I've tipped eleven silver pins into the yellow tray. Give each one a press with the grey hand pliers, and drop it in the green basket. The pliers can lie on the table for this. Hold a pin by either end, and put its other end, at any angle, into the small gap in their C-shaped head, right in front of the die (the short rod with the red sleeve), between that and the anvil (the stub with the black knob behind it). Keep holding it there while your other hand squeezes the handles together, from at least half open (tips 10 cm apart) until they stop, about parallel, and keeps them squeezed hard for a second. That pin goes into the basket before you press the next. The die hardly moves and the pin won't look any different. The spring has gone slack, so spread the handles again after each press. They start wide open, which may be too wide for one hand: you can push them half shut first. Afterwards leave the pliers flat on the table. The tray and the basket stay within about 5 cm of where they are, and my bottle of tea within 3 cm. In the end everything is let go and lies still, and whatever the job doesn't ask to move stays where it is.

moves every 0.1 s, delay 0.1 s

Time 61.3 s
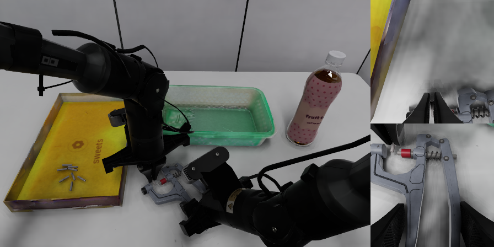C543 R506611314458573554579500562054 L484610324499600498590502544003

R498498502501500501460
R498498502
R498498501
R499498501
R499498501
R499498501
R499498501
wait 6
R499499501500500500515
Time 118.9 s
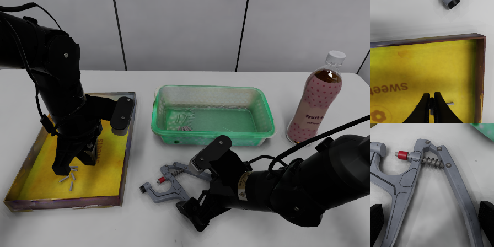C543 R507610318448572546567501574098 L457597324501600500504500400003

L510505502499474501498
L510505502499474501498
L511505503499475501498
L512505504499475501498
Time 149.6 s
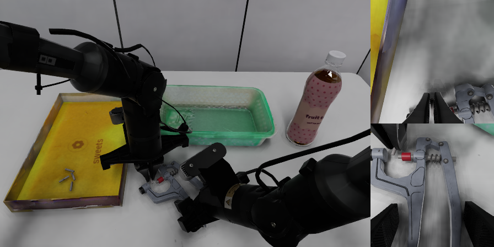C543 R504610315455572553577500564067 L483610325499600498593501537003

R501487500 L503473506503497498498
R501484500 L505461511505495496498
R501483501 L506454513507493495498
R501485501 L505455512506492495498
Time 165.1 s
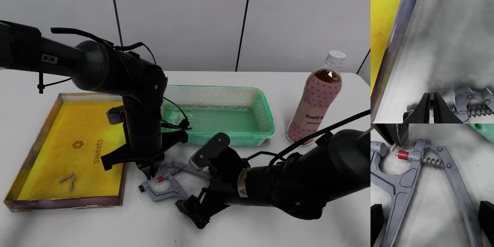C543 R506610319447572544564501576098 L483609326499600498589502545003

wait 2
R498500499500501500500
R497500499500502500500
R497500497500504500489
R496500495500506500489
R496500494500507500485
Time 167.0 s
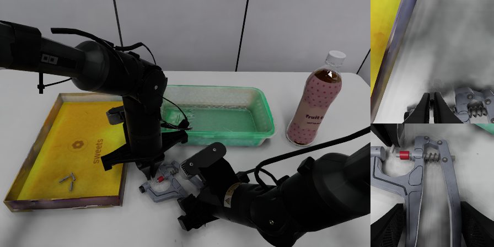C543 R505611316456572553578500563055 L483609326499600498589502545003

R498498500500500500460
R498498500500500500460
R498499500500499500460
R498499500500499500460
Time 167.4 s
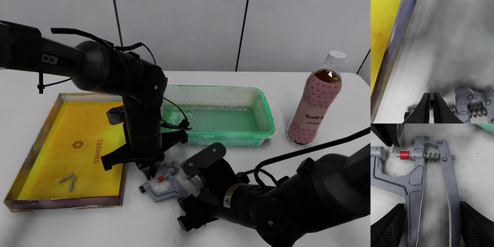C543 R505611316457572554578500563053 L483609326499600498589502545003

hold
hold
hold
hold
hold
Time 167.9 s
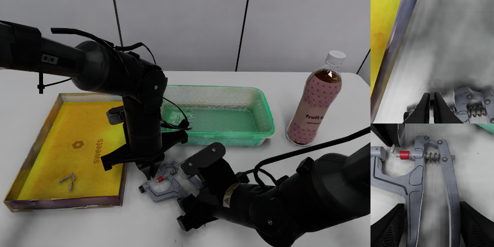C543 R504611316457573553578500563053 L483609326499600498589502545003

hold
hold
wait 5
R501499501501500501515
R500499501500500501515
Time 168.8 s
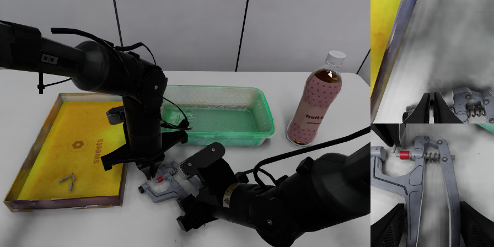C543 R504611316456573553577500564054 L483609326499600498589502545003

R501499501500501501512
hold
hold
hold
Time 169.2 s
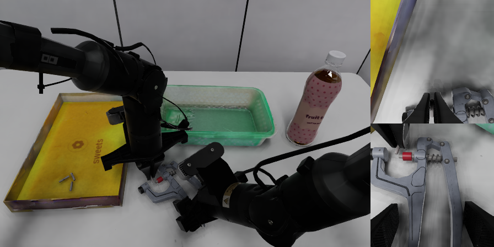C543 R504610315455572553577500564067 L483609326499600498589502545003

R501494500 L502487503502500498498
R501488500 L503473506503500497498
R502486499 L505461511506499496498
R503490497 L507453514507499495498
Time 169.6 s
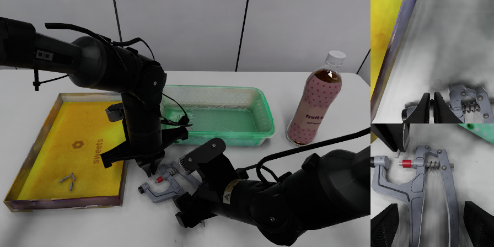C543 R504606316455571555578501563067 L484604327501600501589498545003

R503493496 L507454514507499495498
R504497495499501498500 L511464522507499495498
R505500494499503498500 L514475531507499495498
R506502493498504498500 L517481537508499495498
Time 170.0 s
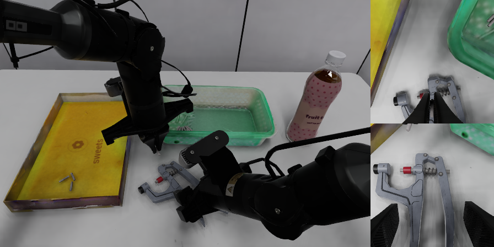C543 R505603316457571556580501561067 L489592336508599511588487546003

R505504493498503498500 L511490526505499497498
R504505494498501498460 L512496526504499497498
R503505494499501498460 L514498530504499497498
R503505494499501498460 L517499538506499496498
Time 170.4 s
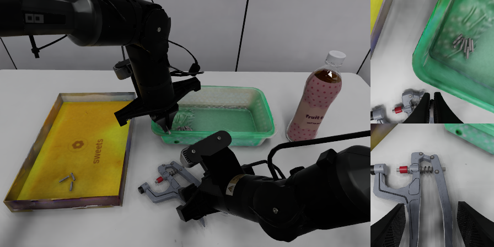C543 R505603316458571557581501558034 L493590345512598517587482546003

R503505494499500498473 L513498528504500497498
R503505495499500498486 L512504527505500497498
R503504496500501499500 L514509530506500496498
R502504497 L516512534506500495498
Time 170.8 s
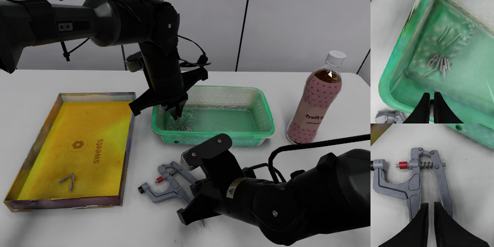C543 R506604315459572557582501558004 L497593354515597521585477546003

R502504498500502500500 L515521530506500496498
R503504498499503499500 L513529524504500497498
R502504498 L509523516503500498498
R502511498 L506512510502500498514
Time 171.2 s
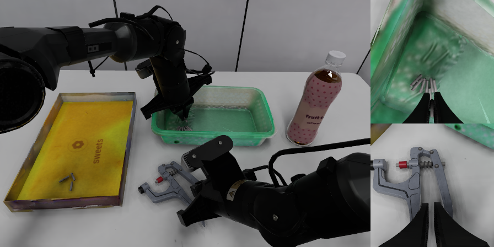C543 R506604314461572558583501555004 L500603361516596525585474546003

R501516498 L504499506502500498509
R500519498 L502482505503500498505
R500519498 L500471503502500498500
R500513498 L492462497500500499500
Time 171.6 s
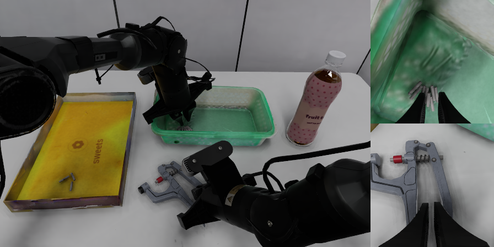C543 R507609315462572558584500555004 L500602362517595525585473546011

R500507498 L484456492498500500500
R503504499500497500500 L474466485497499501500
R505504500500494499500 L466480479496499502500
R506504501500494499500 L472491481496499502500
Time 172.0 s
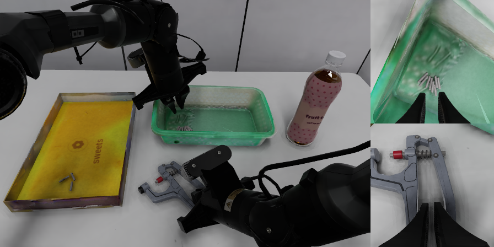C543 R507610314460572557582500557004 L493592358514596523585476547011

R507503503500494499500 L472495482496500501500
R507502503500494500500 L471494482497500501500
R507502503499495500500 L476493484
R507501503499494500524 L475493484498499500500
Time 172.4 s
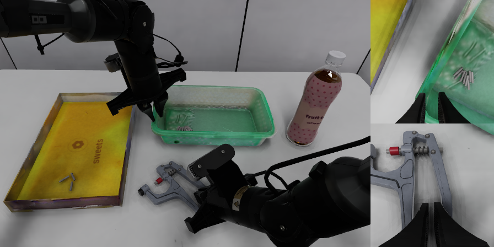C543 R508610315456572554578500563004 L482592351510598517585483549011

R508501504500493500524 L472493483498499500500
R507502503499494500513 L476493485
R505502501499497500516 L474494485498499500500
R503501500499499500515 L472494483498499500500
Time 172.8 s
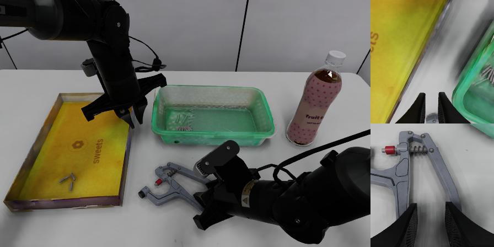C543 R510610316452572551573500568034 L472592345508599513585486551011

R502501500500500499507 L476494485498500500500
R502501499500500499515 L474494484498500500500
R502501499499500499515 L471494483497499500500
R502501499499500500508 L476495485
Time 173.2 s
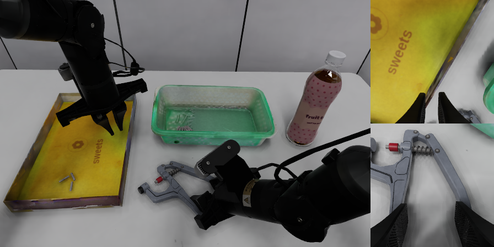C543 R510610316452572551573501568055 L462591339506599509585490552011

R502501500 L474495483498499501500
L471496480497499501500
L475496484
R501501500500501499493 L473498484497500501500
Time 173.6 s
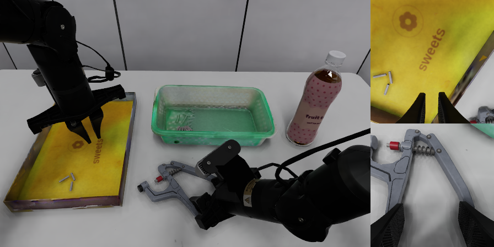C543 R510610316452572551573501568055 L453591333504600506584494554011

R501501500500501499493 L474500484497500502500
L477500484497500501500
R500497499 L483505488497500501500
R499495499 L488509492497500501500
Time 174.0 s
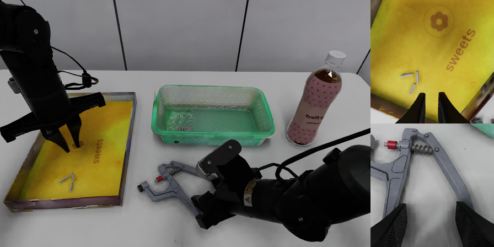C543 R511610317453572551574501567049 L445592329502600502583498555011

R499493499 L492511494497500501500
R499494499 L494511496
R499496500 L496509499
R498496500 L498508500500500501500
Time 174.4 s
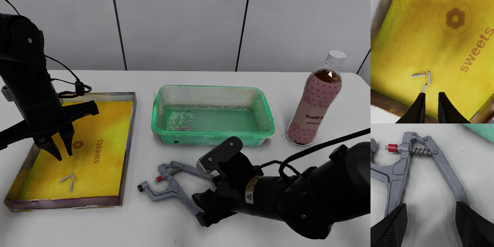C543 R511608316453572551574500567049 L443595326501600499583500556011

R498495500 L499508501
R498494500 L499510501
R498493500 L500510501
R498493500 L500510501
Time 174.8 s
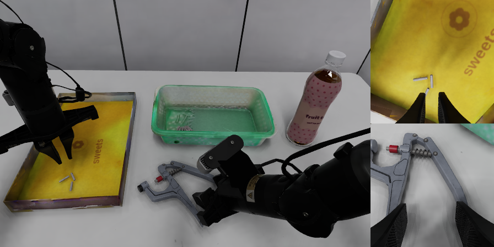C543 R511607316454572551574500567049 L442597326500600499583500555011

R497495501 L500507501
R497497501 L500505501
R497498501 L500502501
R497498501
